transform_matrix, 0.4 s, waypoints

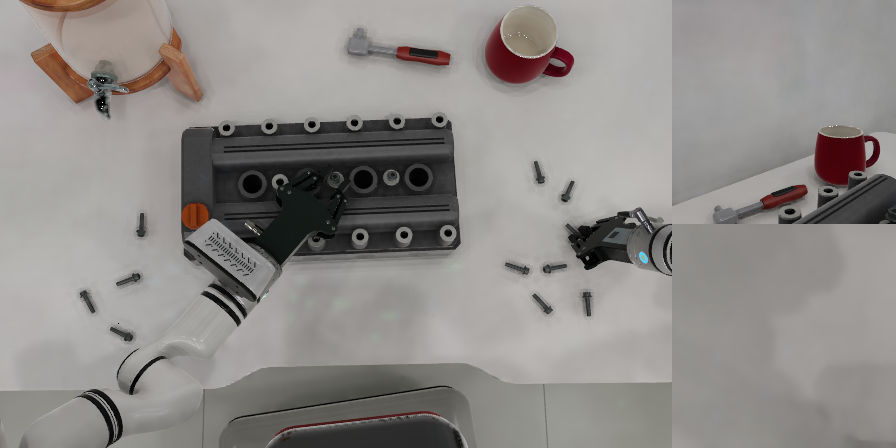R 300 -342 12, 28 19 -94, -58 82 0, 12. L 389 -8 102, 70 -67 -24, -69 -72 -1, 22. Camera 160 12 972, 20 -2 -98, -10 -99 0
right matrix: -0.770 -0.575 0.275 0.300 -0.541 0.818 0.194 -0.342 -0.337 0.001 -0.942 0.012; gripper: 0.012
left matrix: 0.164 -0.695 0.700 0.389 -0.174 -0.719 -0.673 -0.008 0.971 -0.011 -0.239 0.102; gripper: 0.022

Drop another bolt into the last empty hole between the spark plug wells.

right matrix: -0.827 -0.507 0.245 0.300 -0.461 0.859 0.223 -0.332 -0.323 0.071 -0.944 0.040; gripper: 0.000
left matrix: 0.093 -0.707 0.701 0.389 -0.254 -0.698 -0.670 0.001 0.963 -0.116 -0.245 0.125; gripper: 0.023
